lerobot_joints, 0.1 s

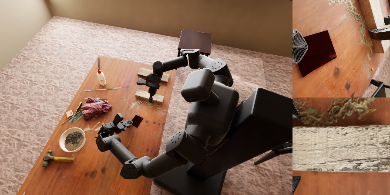R joints -56 -45 70 -92 -141 57 -74, 390 -183 11, 0 0 -100, 21 -98 0, 91. L joints -34 29 -36 -64 0 -13 -88, 419 101 18, -27 -74 -61, -94 35 -1, 0. Camera 49 486 1167, 28 -47 -84, -86 -51 -1
{"right_j1.pos": -55.8, "right_j2.pos": -45.2, "right_j3.pos": 69.7, "right_j4.pos": -92.0, "right_j5.pos": -141.2, "right_j6.pos": 56.9, "right_j7.pos": -74.5, "right_grip.pos": 84, "left_j1.pos": -34.4, "left_j2.pos": 28.7, "left_j3.pos": -35.5, "left_j4.pos": -64.1, "left_j5.pos": -0.3, "left_j6.pos": -13.2, "left_j7.pos": -88.0, "left_grip.pos": 0}

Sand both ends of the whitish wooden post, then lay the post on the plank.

{"right_j1.pos": -56.6, "right_j2.pos": -45.6, "right_j3.pos": 70.7, "right_j4.pos": -92.2, "right_j5.pos": -141.1, "right_j6.pos": 56.6, "right_j7.pos": -73.9, "right_grip.pos": 84, "left_j1.pos": -34.3, "left_j2.pos": 28.7, "left_j3.pos": -35.8, "left_j4.pos": -63.7, "left_j5.pos": -0.8, "left_j6.pos": -12.9, "left_j7.pos": -87.7, "left_grip.pos": 0}
